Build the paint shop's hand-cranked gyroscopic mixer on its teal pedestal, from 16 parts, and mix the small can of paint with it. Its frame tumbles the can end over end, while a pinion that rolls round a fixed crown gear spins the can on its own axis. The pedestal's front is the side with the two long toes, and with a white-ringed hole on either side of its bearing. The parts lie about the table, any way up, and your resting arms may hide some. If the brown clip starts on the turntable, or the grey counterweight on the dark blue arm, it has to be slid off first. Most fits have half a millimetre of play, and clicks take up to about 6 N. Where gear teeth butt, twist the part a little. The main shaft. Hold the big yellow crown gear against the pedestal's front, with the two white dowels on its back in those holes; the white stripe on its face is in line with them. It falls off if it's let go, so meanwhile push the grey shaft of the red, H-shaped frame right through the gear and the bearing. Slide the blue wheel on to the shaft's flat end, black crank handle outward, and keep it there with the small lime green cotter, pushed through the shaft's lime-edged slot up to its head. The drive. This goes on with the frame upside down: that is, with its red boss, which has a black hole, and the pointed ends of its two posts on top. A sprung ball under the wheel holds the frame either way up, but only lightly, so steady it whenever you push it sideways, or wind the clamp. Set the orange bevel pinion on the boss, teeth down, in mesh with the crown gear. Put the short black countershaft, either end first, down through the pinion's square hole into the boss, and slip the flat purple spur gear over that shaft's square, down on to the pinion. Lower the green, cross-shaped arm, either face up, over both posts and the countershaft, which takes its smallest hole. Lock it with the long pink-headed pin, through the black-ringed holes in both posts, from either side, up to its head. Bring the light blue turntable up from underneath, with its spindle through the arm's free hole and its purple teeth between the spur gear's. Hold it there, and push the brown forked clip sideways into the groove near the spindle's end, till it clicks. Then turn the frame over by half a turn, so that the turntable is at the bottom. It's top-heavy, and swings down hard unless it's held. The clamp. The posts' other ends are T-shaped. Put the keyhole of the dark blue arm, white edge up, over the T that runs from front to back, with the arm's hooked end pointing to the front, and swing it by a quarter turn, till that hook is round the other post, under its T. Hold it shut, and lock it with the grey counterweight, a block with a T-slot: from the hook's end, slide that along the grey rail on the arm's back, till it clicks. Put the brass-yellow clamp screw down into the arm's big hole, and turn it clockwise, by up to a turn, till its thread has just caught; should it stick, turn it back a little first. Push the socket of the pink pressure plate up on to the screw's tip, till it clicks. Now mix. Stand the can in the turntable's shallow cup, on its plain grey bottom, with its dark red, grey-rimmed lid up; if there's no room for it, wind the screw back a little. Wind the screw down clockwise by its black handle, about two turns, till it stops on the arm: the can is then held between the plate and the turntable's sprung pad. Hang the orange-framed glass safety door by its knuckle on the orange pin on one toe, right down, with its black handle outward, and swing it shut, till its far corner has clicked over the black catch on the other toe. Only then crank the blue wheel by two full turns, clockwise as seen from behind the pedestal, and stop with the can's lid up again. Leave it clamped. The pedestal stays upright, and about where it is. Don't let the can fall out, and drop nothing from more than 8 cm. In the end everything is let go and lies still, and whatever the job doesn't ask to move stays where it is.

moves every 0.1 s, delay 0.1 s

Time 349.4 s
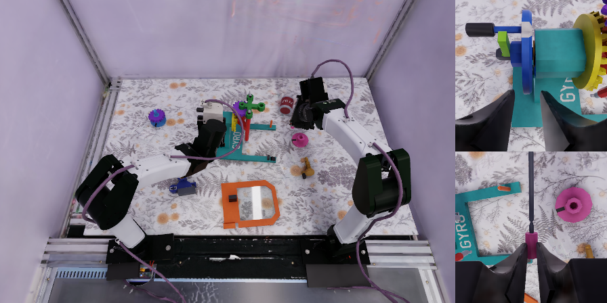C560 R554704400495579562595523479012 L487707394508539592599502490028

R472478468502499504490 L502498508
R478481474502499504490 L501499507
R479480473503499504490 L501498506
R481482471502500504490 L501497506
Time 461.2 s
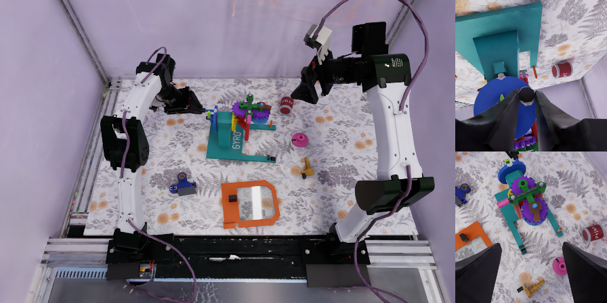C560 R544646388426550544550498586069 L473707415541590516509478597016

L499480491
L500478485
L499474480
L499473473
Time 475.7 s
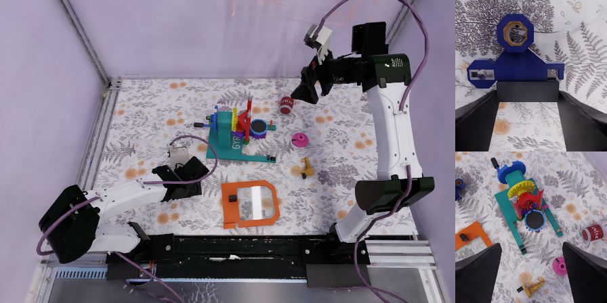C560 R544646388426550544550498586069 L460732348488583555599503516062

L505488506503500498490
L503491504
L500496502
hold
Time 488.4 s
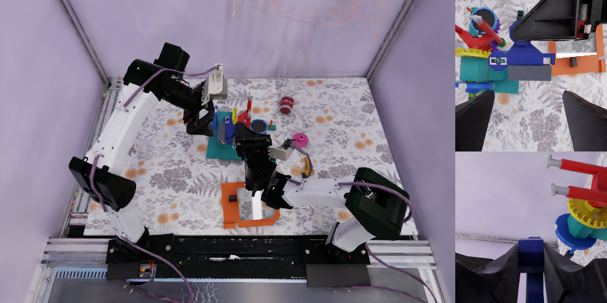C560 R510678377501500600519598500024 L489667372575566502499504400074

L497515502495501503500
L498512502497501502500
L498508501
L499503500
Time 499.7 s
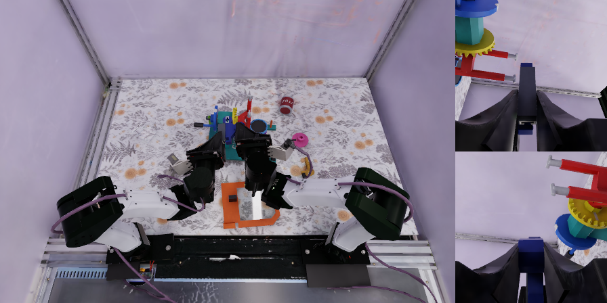C560 R510678377501499600519598500024 L492682372501499600479402499018

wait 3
R501500500 L501501499
R502500501500501500490 L501500498
R503500502 L502501498500501500490
R505500503500502500490 L503500497
R506499503500503500490 L504500496500502500490
R507499504500504500490 L505500495500503500490
R508499504500504500490 L505500496
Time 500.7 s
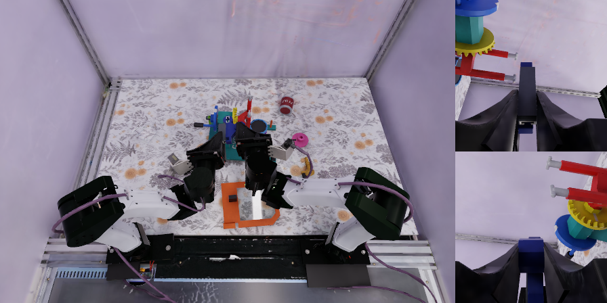C560 R510678378502500600519598500024 L493682372501499600479402499018

R508499504500504500490 L505500495
R508499505500505500490 L506500495500503500490
R510499506500505500490 L506500494500504500490
R509499506500505500490 L506500494500504500490
R509499505500505500490 L506500494500504500490
R509499506500505500490 L506500494500504500490
R509499505500505500490 L506500494500504500490
R509499505500505500490 L506500494500504500490
R509499505500505500490 L506501495500503500490
R509499505500505500490 L506501495500503500490
R508499505500505500490 L505500495500503500490
R502499501
R495499497 L495500502
R494499497 L494500502
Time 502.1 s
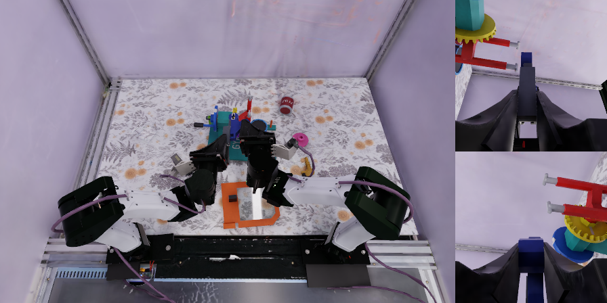C560 R514678380508500600519598499024 L496682370507499600479402500018

R494499497 L494500503500497500490
R495499498 L494500503
R496499499 L494500503
R496499499 L495500502
R496499499 L496500502
R497499499 L497500501
R497499499 L497500501
R498499499 L498500501
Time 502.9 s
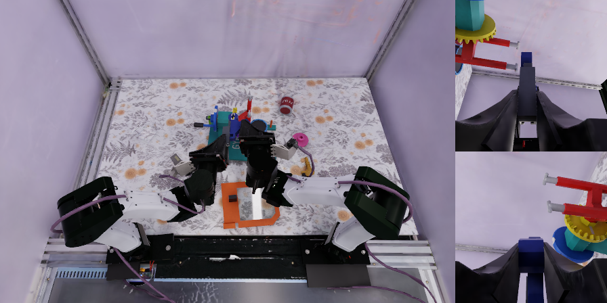C560 R514678380508499600519598499024 L495682370507499600479402500018

R498499499 L498500501
R498499500 L499500499500500501490
R498499500 L500500497499501502490
R498499499 L500500494
L500501492
L500503490
R502502501 L501503488
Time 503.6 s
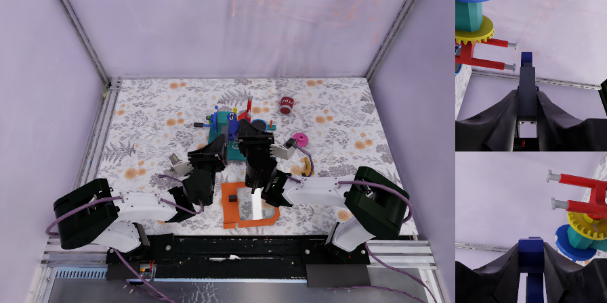C560 R512677379507499600519598500024 L494681369506499600479402500018

R503502502 L502503484
R503502502 L503503482
R504502502 L503503481
R504502502 L502504482
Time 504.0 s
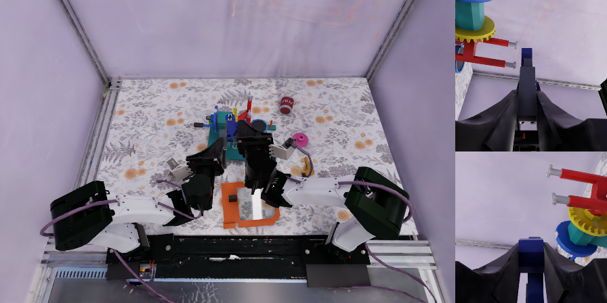C560 R512677379506499600519598500024 L493681365505499600480402500018

R503502501 L501503487
R501502500 L500503490
R500502499 L500501490
R500502499 L500501489
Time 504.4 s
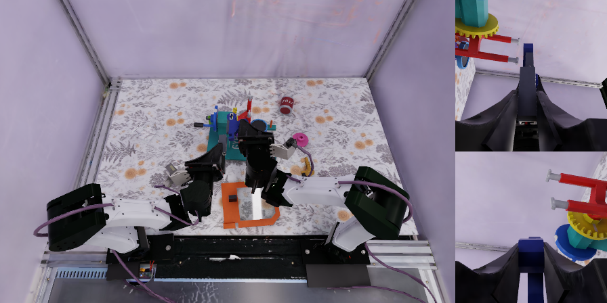C560 R513677379507499600519598499024 L492682362505499600481402500018

R500502499 L501501491
R500502499 L500501491
R500502499 L501502491
R500502499 L502502492
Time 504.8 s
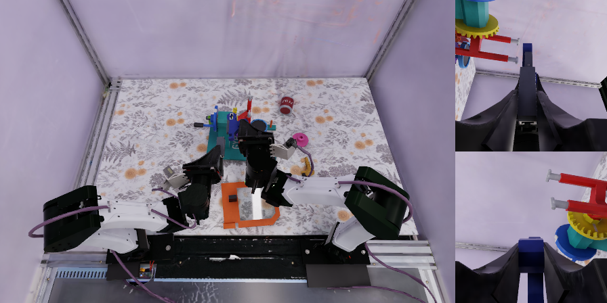C560 R513677379507499600519598499024 L491682359505499600481402500018

R500502499 L503501494
R500502499 L504501496
L505501497
L506501497
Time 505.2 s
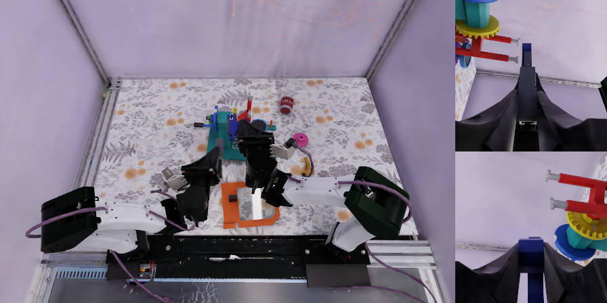C560 R513678379507499600519598499024 L490682359504499600481402500018

L506501497
L506501497
L504500498
L503500499
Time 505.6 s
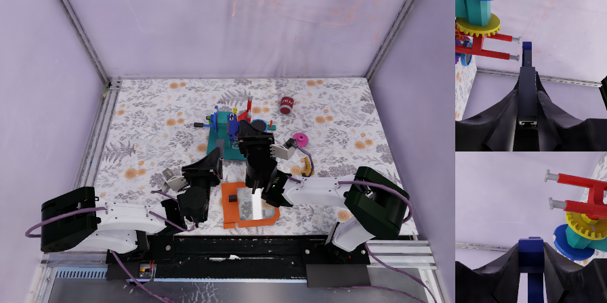C560 R513678379507500600519598499024 L491682358506499600481402500018

L503500499
L502499500
hold
hold
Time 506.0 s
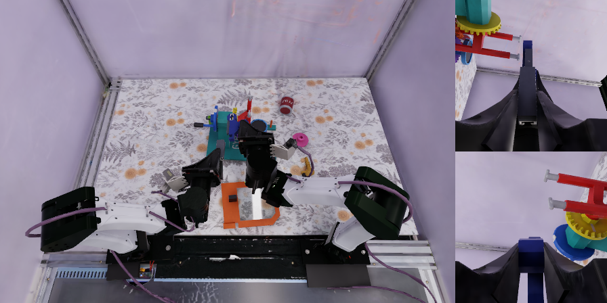C560 R513678379507500600519598499024 L491683358506499600481402501018

hold
R494496506500496501490
R489493513501492501490
R480486523501485502490
R472480531502479503490
R470480527502480503490
R465480526501475503490
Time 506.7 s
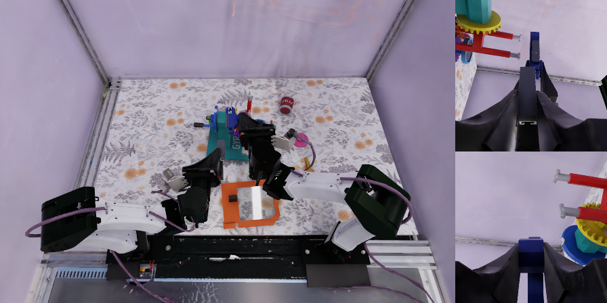C560 R511673387496497600515599503024 L491683358506499600481402501018

R463483524500472502490
R465479527500469502490
R468475527501467503490
R471476521500465502490
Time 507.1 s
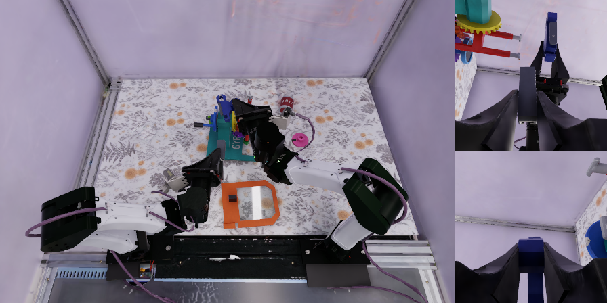C560 R505668396475496597511599507024 L491683358506499600481402501018

R472477515500464502490
R477478511500464502490
R480478509500463502490
R482485513499463501490
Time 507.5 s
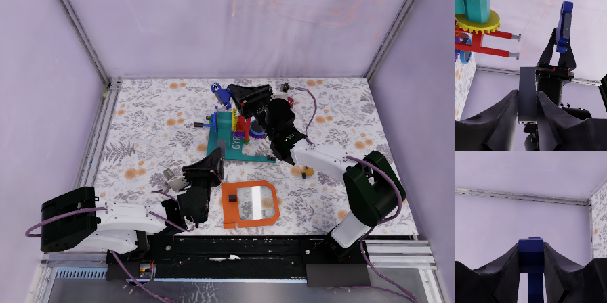C560 R502662404449495586506599509024 L491682358506499600480402501018

R484489518499463501490
R488497520499464501490
R494503520498464500490
R504508516498464500490
